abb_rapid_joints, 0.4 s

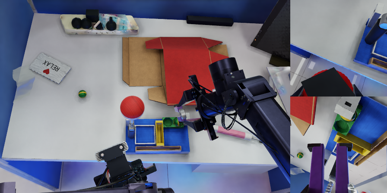R joints 17 87 72 -58 -25 87, 289 -141 167, 13 49 -86, -90 -31 -32, 41. L joints -83 105 78 -78 -41 -111, 148 35 120, 61 26 -75, 39 -92 1, 51. Camera 6 4 868, 43 -5 -90, -1 -100 5
T_ROB_R: MoveAbsJ [16.8,86.7,71.7,-57.7,-25.0,86.8], vmax, fine, tool0;
T_ROB_R: g_MoveTo 40.5;
T_ROB_L: MoveAbsJ [-83.2,105.3,78.2,-77.5,-40.7,-111.0], vmax, fine, tool0;
T_ROB_L: g_MoveTo 51.3;

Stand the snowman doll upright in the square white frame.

T_ROB_R: MoveAbsJ [15.1,84.5,71.9,-57.5,-24.5,74.4], vmax, fine, tool0;
T_ROB_R: g_MoveTo 23.6;
T_ROB_L: MoveAbsJ [-82.9,118.8,90.2,-82.0,-52.4,-114.9], vmax, fine, tool0;
T_ROB_L: g_MoveTo 35.3;
